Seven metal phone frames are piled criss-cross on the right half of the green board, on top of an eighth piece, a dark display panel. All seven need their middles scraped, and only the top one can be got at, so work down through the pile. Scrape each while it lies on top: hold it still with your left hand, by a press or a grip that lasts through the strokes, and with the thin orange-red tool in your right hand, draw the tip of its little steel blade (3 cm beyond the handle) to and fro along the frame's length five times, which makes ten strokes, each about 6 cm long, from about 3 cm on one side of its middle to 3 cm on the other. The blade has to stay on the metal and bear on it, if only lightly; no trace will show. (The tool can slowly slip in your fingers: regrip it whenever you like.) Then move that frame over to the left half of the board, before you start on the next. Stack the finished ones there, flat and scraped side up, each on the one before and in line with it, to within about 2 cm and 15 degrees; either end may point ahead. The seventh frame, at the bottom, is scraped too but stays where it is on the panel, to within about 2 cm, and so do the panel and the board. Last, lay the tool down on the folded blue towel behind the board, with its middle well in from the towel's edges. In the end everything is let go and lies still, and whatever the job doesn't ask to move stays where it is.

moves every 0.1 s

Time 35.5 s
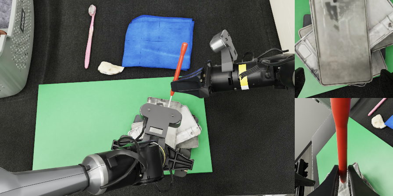C567 R507684336405532504526570567011 L498697301508594532596501473094

hold
hold
R496504497500498500490 L502502501500497500500
R493507495500497500490 L503504503500493500500
R493507495 L502505502500494500500
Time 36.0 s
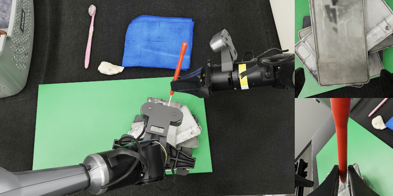C567 R507684336405531504525569568011 L499696301508594533597500475094

R492509494499497500490 L501509502500493500500
R491510493498496500490 L499511501500493501500
R491511493498496500490 L500511501499493501500
R492510494498496499490 L500510501499494501500
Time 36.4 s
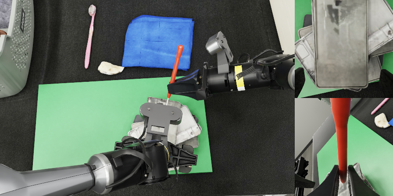C567 R505686335405531501523569568011 L499697302507594533598500481094

R494508495499497499490 L499511500499496502500
R496507495 L499514500499497502500
R497507495 L499515500
R497507495 L499512500
